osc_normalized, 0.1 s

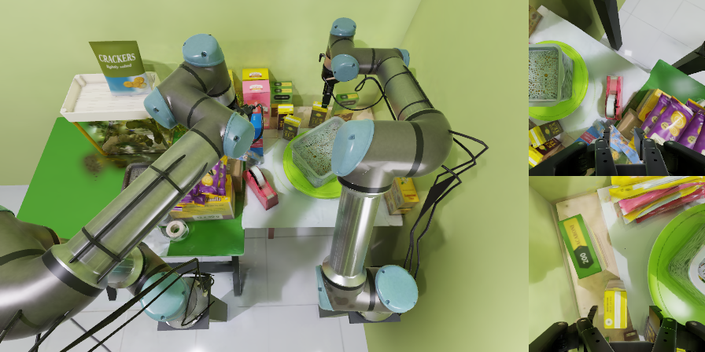R 715 -224 170, -1 0 -100, -97 26 1, 69. L 414 113 343, 3 -12 -99, -54 83 -12, 35. Camera -83 43 1013, 48 -1 -88, -3 -100 -1

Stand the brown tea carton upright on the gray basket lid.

[-0.002, -0.001, 0.002, 0.000, 0.000, 0.000, -0.59, 0.000, 0.000, 0.000, 0.000, 0.000, 0.000, 0.20]
